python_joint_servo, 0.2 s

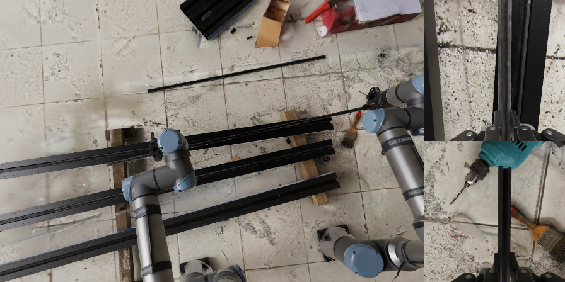R joints -100 -111 -94 -66 91 81, 574 -560 148, -1 2 -100, -100 1 1, 14. L joints -85 -106 -99 -65 90 -84, 581 256 156, -1 0 -100, 100 -1 -1, 14. Camera 487 147 1198, 9 -2 -100, -23 -97 0
right.servo_j([-1.741, -1.930, -1.640, -1.151, 1.584, 1.406])
right.gripper.move(0.014)
left.servo_j([-1.477, -1.850, -1.725, -1.142, 1.578, -1.471])
left.gripper.move(0.014)

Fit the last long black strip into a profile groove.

right.servo_j([-1.718, -1.881, -1.703, -1.132, 1.583, 1.430])
right.gripper.move(0.000)
left.servo_j([-1.445, -1.802, -1.783, -1.126, 1.578, -1.438])
left.gripper.move(0.000)
